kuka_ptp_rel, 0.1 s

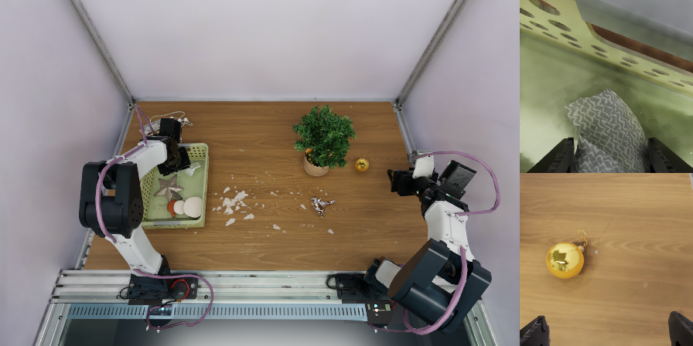R joints -36 67 38 -14 -33 -27, 309 -416 136, 81 8 -59, 9 -100 -1, 64. L joints -3 104 66 -32 -11 -24, 395 319 38, 34 17 -93, 40 -92 -3, 39. Camera -112 19 849, 51 0 -86, 0 -100 0

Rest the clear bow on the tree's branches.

R: GRIP(64.3)
L: PTP_REL {A1 -0.02, A2 0.02, A3 0.29, A4 -0.22, A5 -0.03, A6 -0.04}
L: GRIP(37.2)
